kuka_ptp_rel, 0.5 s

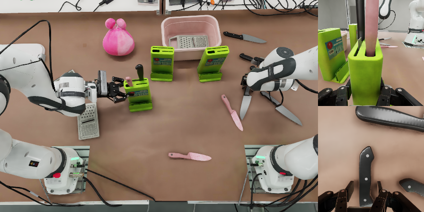R joints 20 13 -13 -154 11 166 18, 398 -488 14, -2 1 -100, -35 -94 0, 50. L joints -14 9 -9 -154 -115 120 164, 348 179 134, 14 -93 -34, -99 -15 0, 49. Camera -45 29 1035, 32 1 -95, -1 -100 -1

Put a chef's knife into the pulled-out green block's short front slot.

R: PTP_REL {A1 0.08, A2 -0.12, A3 -0.12, A4 -0.05, A5 -0.12, A6 -0.06, A7 0.07}
R: GRIP(45.9)
L: PTP_REL {A1 0.01, A2 0.00, A3 0.00, A4 0.00, A5 0.00, A6 0.01, A7 -0.06}
L: GRIP(9.0)
